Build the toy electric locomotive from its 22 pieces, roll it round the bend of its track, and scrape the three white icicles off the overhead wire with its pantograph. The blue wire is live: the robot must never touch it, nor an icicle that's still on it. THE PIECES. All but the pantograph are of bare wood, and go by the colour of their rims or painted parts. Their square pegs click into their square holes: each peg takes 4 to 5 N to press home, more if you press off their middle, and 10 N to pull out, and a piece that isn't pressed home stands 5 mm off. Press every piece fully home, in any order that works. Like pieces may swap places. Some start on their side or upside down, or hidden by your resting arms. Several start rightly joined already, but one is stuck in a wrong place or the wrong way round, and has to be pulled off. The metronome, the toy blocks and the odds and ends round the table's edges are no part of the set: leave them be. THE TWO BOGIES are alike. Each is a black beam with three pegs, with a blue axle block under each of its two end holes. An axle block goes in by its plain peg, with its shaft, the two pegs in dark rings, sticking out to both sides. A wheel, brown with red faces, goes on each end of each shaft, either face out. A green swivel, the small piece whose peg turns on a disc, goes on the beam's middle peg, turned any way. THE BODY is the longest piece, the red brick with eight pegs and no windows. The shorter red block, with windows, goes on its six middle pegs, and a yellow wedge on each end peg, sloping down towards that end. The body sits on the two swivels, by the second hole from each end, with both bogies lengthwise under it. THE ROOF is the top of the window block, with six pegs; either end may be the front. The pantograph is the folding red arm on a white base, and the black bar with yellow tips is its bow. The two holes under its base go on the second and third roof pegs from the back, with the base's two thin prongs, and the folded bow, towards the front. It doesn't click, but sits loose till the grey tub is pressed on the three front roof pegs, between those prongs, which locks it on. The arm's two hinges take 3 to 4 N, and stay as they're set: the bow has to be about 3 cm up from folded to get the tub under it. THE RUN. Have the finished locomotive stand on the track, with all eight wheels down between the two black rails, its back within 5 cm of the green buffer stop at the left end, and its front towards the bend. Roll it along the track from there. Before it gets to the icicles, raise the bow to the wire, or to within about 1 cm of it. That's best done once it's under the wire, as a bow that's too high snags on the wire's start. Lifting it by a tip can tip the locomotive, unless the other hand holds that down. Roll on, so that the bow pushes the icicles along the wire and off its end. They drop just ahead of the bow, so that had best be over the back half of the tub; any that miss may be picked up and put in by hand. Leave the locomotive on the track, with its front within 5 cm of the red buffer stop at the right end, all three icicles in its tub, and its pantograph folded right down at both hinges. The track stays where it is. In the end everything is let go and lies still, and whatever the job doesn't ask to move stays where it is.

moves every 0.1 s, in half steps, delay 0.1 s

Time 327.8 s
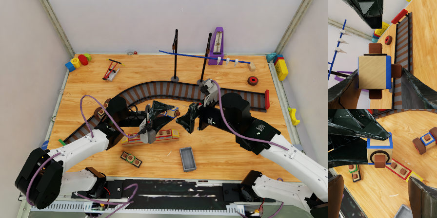C560 R511668346428542555569535564071 L505680347600502497497587451043

L494490495
R487506509 L494490495
R476512517 L494490495
R476512517 L495490493
R472518520498498499500 L496492494
R473516518 L498494495
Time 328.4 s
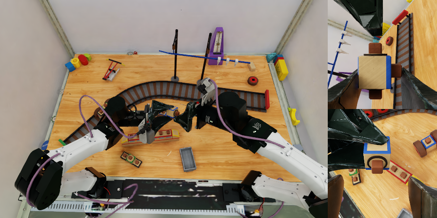C560 R509669347428542555568535564071 L505679347600501496497588452043

R472512520
R477512515
R480510513497498501500
R481506511
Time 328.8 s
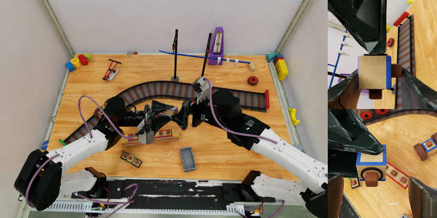C560 R506671350427542555568535564071 L505678346600501496497588453043

R479508510
R480510513
R480508513
R481504511
